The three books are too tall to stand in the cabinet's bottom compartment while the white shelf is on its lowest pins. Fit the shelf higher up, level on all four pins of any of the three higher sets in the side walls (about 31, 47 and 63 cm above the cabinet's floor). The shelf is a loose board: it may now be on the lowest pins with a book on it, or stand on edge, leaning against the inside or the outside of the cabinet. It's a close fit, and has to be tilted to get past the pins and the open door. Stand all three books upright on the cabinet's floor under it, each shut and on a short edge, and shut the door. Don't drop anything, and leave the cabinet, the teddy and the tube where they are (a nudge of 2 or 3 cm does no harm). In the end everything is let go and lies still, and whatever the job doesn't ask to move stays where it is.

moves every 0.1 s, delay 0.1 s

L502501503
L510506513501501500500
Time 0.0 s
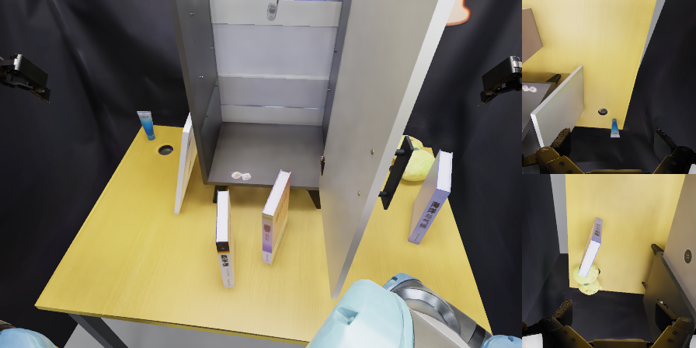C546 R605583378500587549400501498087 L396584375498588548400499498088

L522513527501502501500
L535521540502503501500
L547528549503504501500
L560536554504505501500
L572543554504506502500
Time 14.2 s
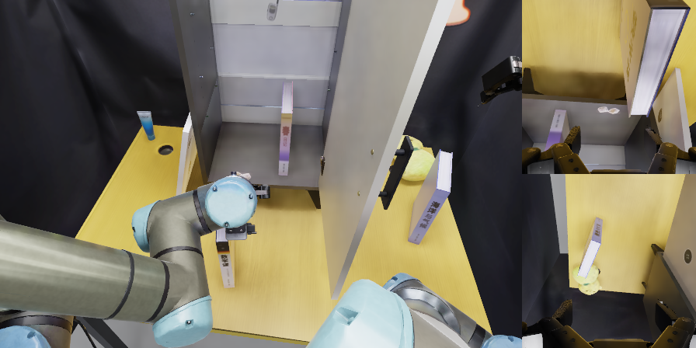C546 R605583378500587549400501498087 L481658381494572569400500491070

L475516480502499500500
L489507491
L497502498
hold
hold
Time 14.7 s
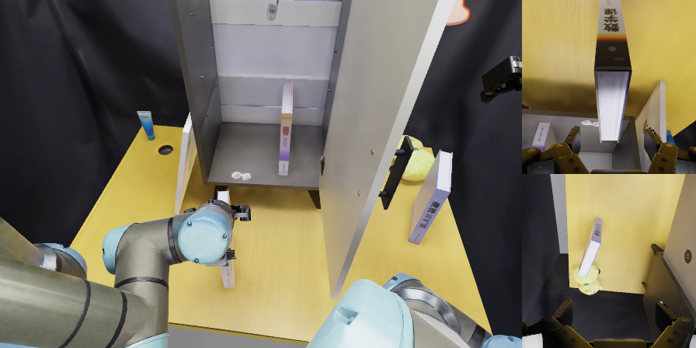C546 R605583378500587549400501498087 L475662376493570571400500490070

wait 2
L500506500500500500490
L500512500500500500489
L500516500500500500490
L500514501
L501513501
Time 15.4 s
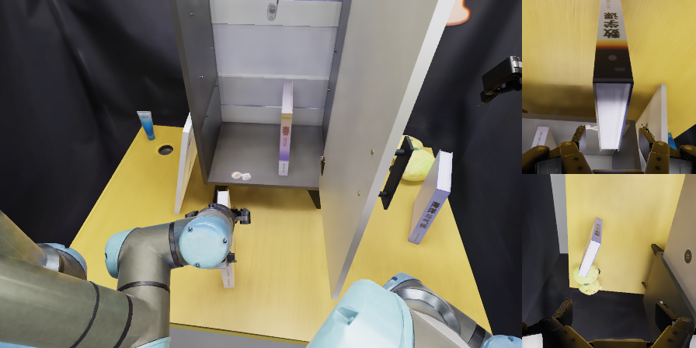C546 R605583378500587549400501498087 L475667376493570571400500490059

L500512501
L500511500
L500510500
L500509500
L500508500
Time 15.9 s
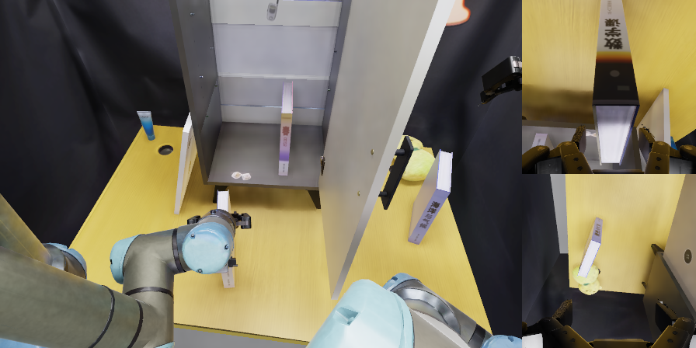C546 R605583378500587549400501498087 L476672376493570571400500490059

L500506500
L500504500499500500460
L500502500499500500460
L500501500500500500460
L501500500500500500460
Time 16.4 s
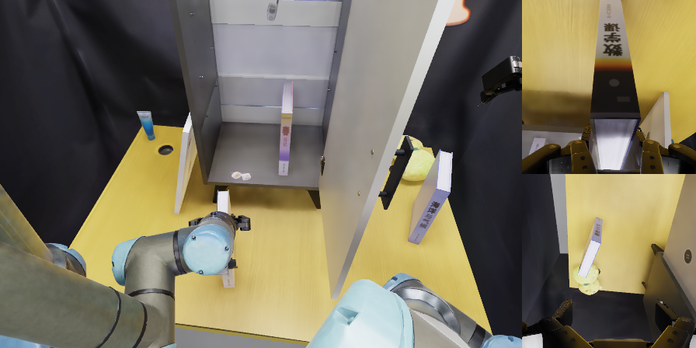C546 R605583378500587549400501498087 L475673376493571570400500490031

L500500500500500500469
L500500500500500500469
L500500500500500500469
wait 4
L500494500
L500488500
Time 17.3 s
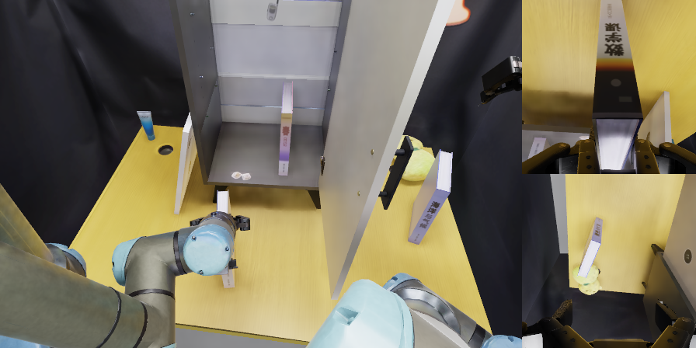C546 R605583378500587549400501498087 L475672376493571570400500490031

L501483500
L501487500
L501493500
L500498500
hold
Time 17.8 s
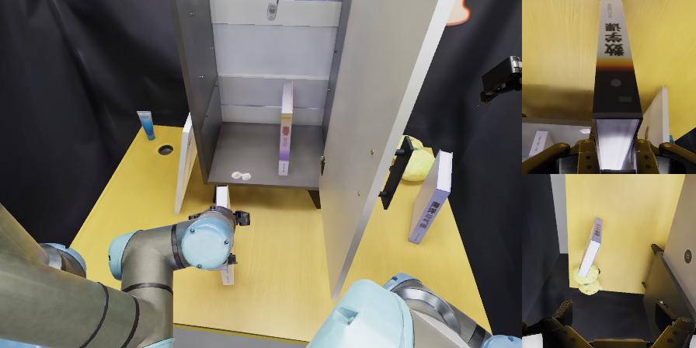C546 R605583378500587549400501498087 L476668376493571570400500490031

hold
L507492506500501500490
L522472520499503502490
L536444539498504503490
L539421553498505504490
L529417556499505503490
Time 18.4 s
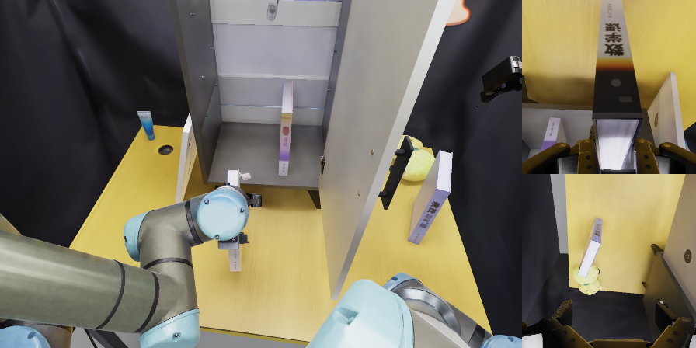C546 R605583378500587549400501498087 L487647391494572569400496496031

L516436542500505502490
L505469520
L501492504
hold
hold
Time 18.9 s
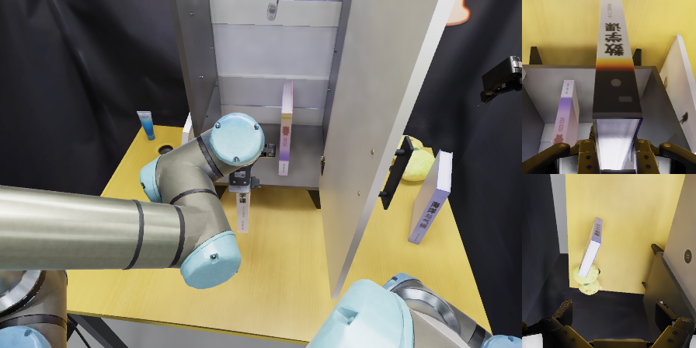C546 R605583378500587549400501498087 L489635399496572569400495499031

hold
L503499506
L512497523
L521494549498501499490
L527494575498501498490
L523496594499502497490
L516500604501503497490
L505503602502503497490
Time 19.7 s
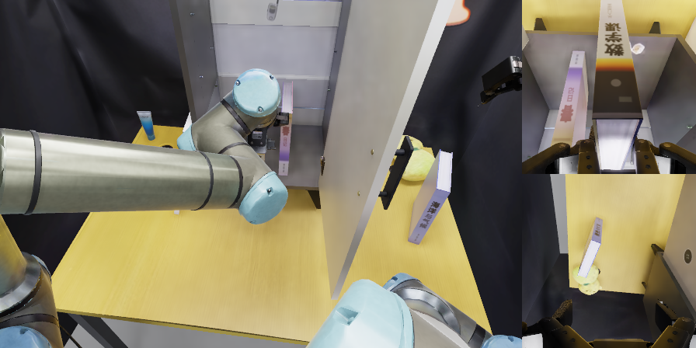C546 R605583378500587549400501498087 L498633432500573568400498501031

L498506587503503498490
L495506557503502499490
L497504526
L500501506
hold
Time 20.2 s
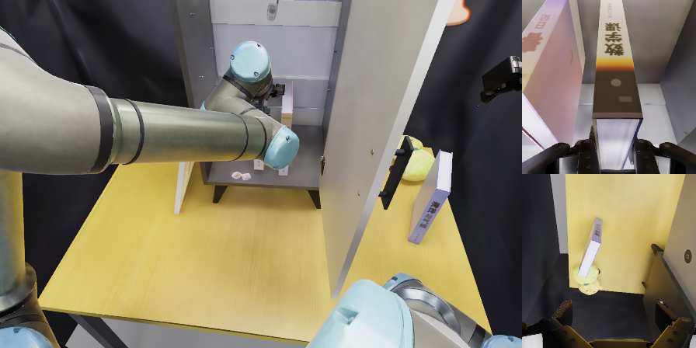C546 R605583378500587549400501498087 L496635456503571571400500504031

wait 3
L500507500
L500512500
L500516500
L500513500
L500508500499500500522
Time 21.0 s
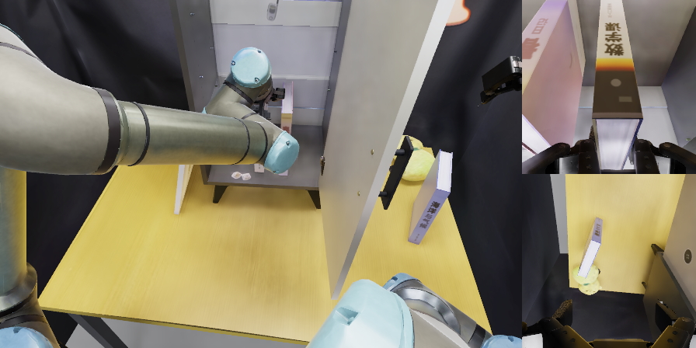C546 R605583378500587549400501498087 L497639456503571571400500504031

L500503500500500500522
L499501500500500500522
L499501500500500500518
L499502499499500501505
L499502499
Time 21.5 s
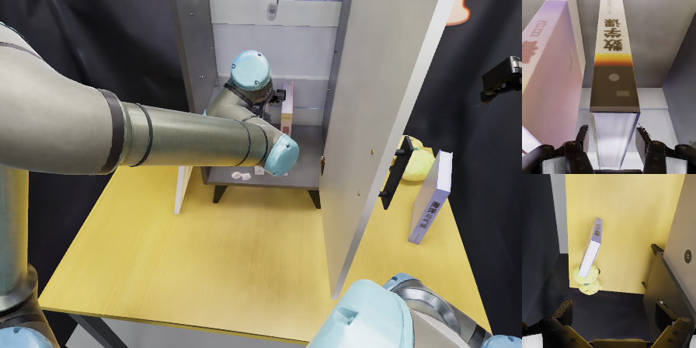C546 R605583378500587549400501498087 L497640456503571570400500504053

hold
hold
hold
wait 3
L500495498500500500516
L500489496500500500516
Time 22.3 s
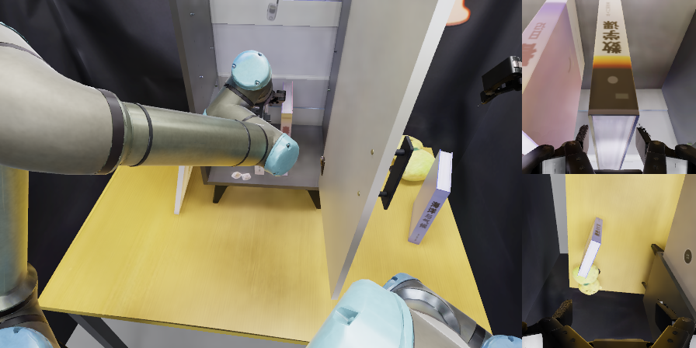C546 R605583378500587549400501498087 L497640456503571570400500504053

L500484494500500500516
L500483494500500500505
L500483494
L500483495
L500483495
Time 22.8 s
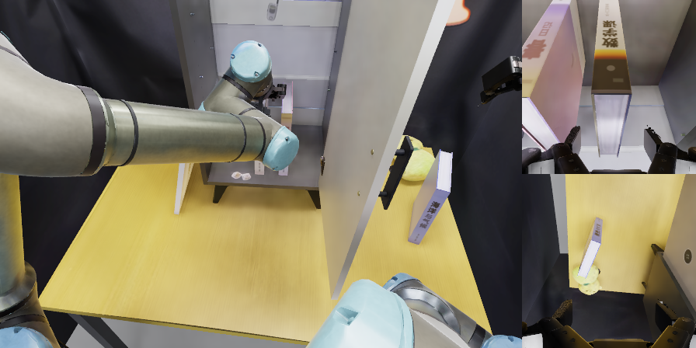C546 R605583378500587549400501498087 L496633453503571570400499504070

L500488497
L501493498
L501498500
L501498500
hold
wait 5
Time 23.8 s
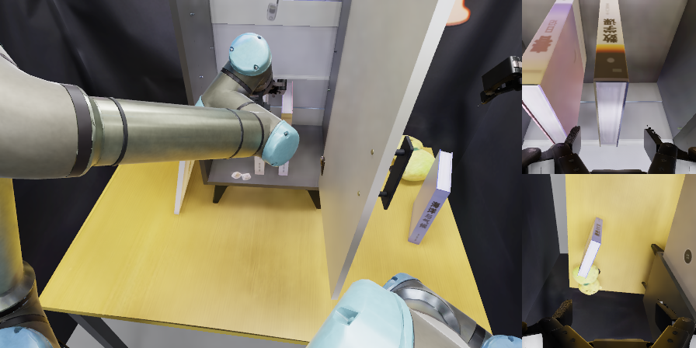C546 R605583378500587549400501498087 L497630452503570571400500504069

L500500500501499499500
L500501499502497497500
L500503498504495494500
L499505496505492492500
L497506494507490489500
L495507491508488486500
L493507489510487483500
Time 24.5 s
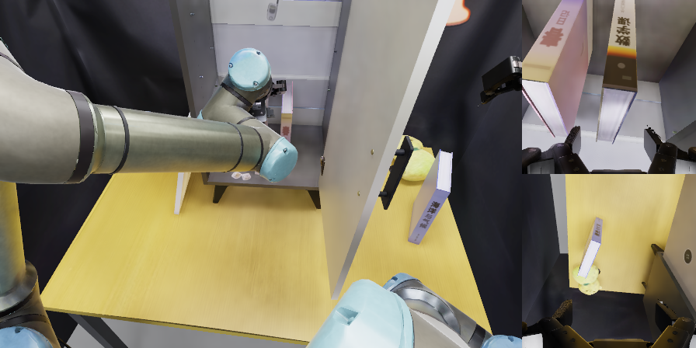C546 R605583378500587549400501498087 L496630450503563578401514492069

L491506486511485480500
L487506483512484477500
L483504479512483475500
L478503476512483473500
L474501473512484471500
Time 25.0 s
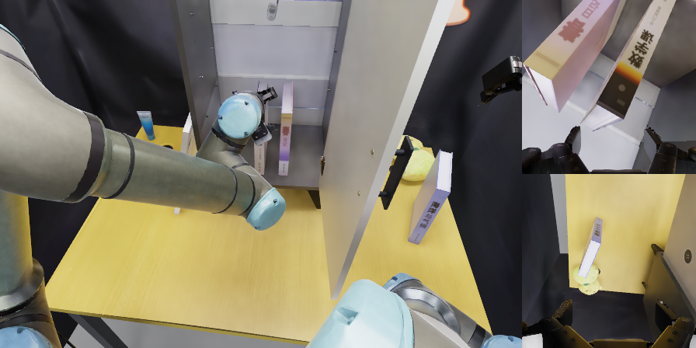C546 R605583378500587549400501498087 L490631442501545589418552475069

L469500471513485469500
L465498469512485468500
L462497468512485468500
L459495467511487468500
L457494467511488468500
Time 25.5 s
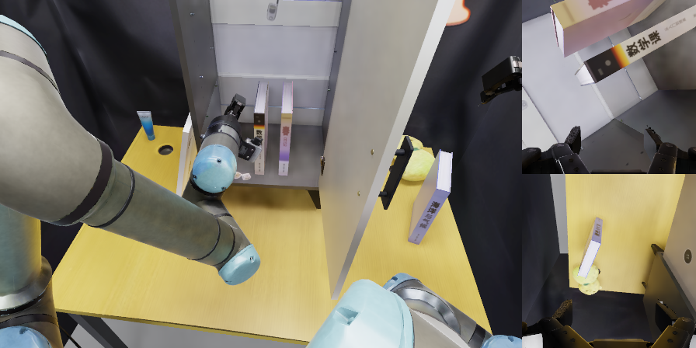C546 R605583378500587549400501498087 L474629427497525597461589476069

L455495468510489469500
L456494470509490470500
L458495472509492473500
L461495475508493475500
L466496479506494479500
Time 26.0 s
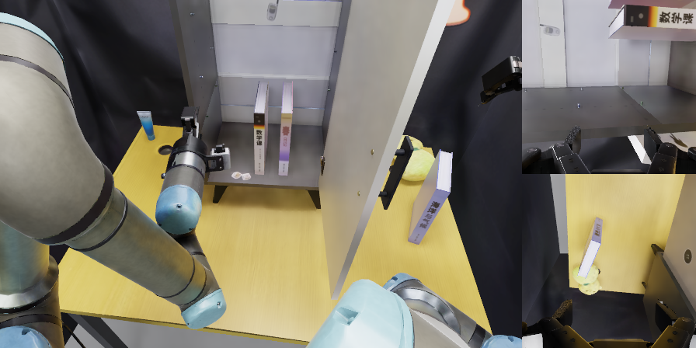C546 R605583378500587549400501498087 L455626413491511599508599489069

L472497483505495483500
L479498488504497488500
L487499492502498493500
L494501497500499497500
hold
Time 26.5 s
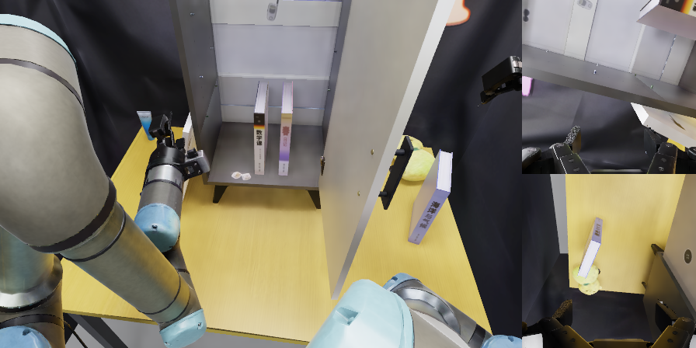C546 R605583378500587549400501498087 L446625408487508599526596495069

hold
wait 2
L501503501500500499500
L503510503501501494500
L505521506501501488500
L506533509501501481500
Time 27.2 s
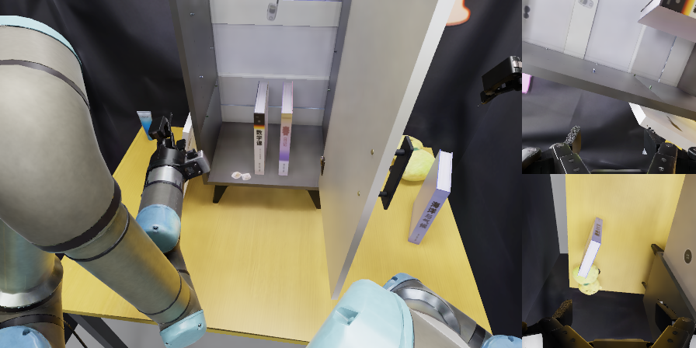C546 R605583378500587549400501498087 L447628409488508599533594496069

L506543511501501476500
L504551512502502472500
L501558510502502470500
L496562508502502468500
L491563504501502468500
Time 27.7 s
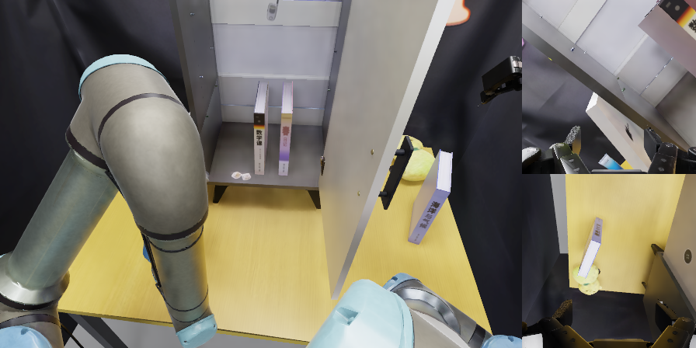C546 R605583378500587549400501498087 L448655414495507600573568499069

L486562501501503468500
L483558496501503470500
L481552494501502473500
L482543492501501478500
L485532493500501483500
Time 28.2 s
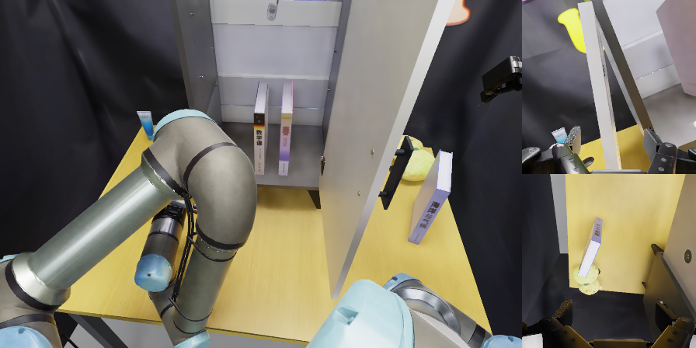C546 R605583378500587549400501498087 L441677412501506600594533497069

L490520495500501490500
L495509498500501495500
L499502499
hold
hold
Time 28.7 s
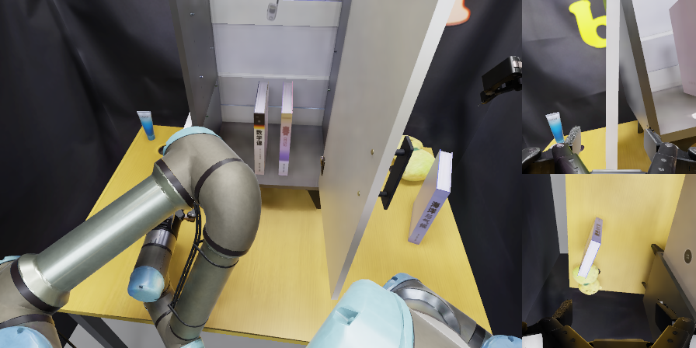C546 R605583378500587549400501498087 L438682410502505600597524497069

hold
L500500506500500500471
L501500512500500500471
L501500517500500500471
L502499517500500500486
